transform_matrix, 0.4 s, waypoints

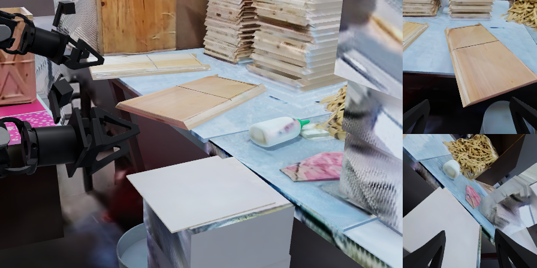R 353 -166 104, 99 2 -12, 10 -66 74, 53. L 440 252 139, 92 2 -38, 3 -100 2, 89. Camera 88 -841 408, 47 79 -38, 86 -51 1
right matrix: 0.066 0.097 0.993 0.353 0.749 -0.662 0.015 -0.166 0.659 0.743 -0.116 0.104; gripper: 0.053
left matrix: 0.379 0.028 0.925 0.440 0.026 -0.999 0.019 0.252 0.925 0.017 -0.380 0.139; gripper: 0.089

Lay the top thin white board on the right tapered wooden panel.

right matrix: -0.112 0.061 0.992 0.318 0.963 -0.240 0.124 -0.141 0.246 0.969 -0.032 0.056; gripper: 0.048
left matrix: 0.379 0.028 0.925 0.439 0.026 -0.999 0.019 0.250 0.925 0.017 -0.380 0.139
